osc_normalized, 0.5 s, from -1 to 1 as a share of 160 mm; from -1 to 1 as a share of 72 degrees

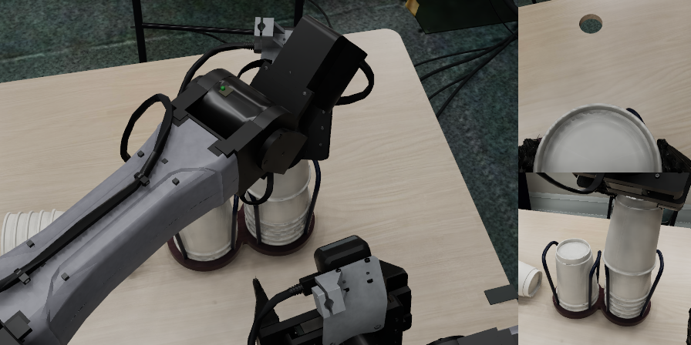R 156 -13 255, 95 16 -28, 17 -99 1, 94. L 353 -29 245, 67 -18 -72, -27 -96 -2, 62. Camera -94 82 819, 55 -11 -83, -19 -98 0

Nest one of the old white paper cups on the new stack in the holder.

[0.000, 0.000, 0.000, 0.000, 0.000, 0.000, -1.00, -0.009, 0.008, -0.036, 0.007, 0.008, -0.003, -0.27]
